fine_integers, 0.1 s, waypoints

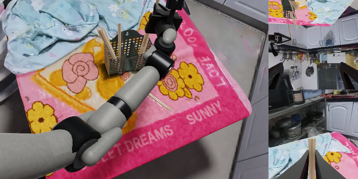R 651 111 289, 39 91 -10, 91 -40 -12, 10. L 274 258 450, 78 3 -62, -2 100 1, 89. Camera 226 -291 788, 35 32 -88, 84 -52 15
65078,11105,28926,-16241,-9409,-13566,970,27384,25808,45019,-184,22396,274,8918

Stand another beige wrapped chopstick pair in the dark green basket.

64125,10520,22426,-15686,-9149,-13957,782,27384,25808,45019,-184,22396,274,8907
